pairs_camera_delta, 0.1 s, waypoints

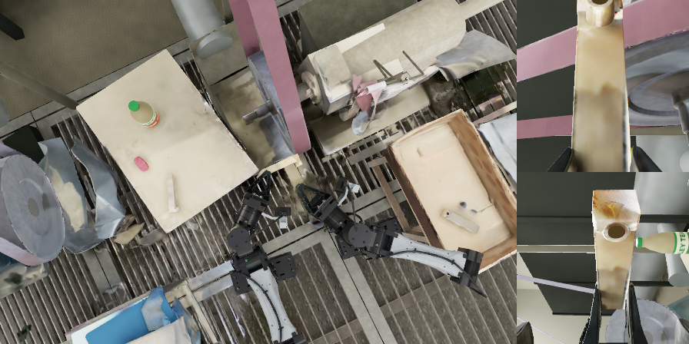R 115 44 1177, -74 -68 1, -2 3 100, 71. L 21 11 1187, 41 -91 4, 0 4 100, 27. Camera 1487, 0 -7 -100

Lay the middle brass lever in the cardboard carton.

R: position x=-1 y=+1 z=+3 rotation rx=+0.1 ry=+0.4 rz=-0.1 grip=+1 | L: position x=-1 y=+0 z=-2 rotation rx=+0.2 ry=-0.2 rz=-0.4 grip=-27
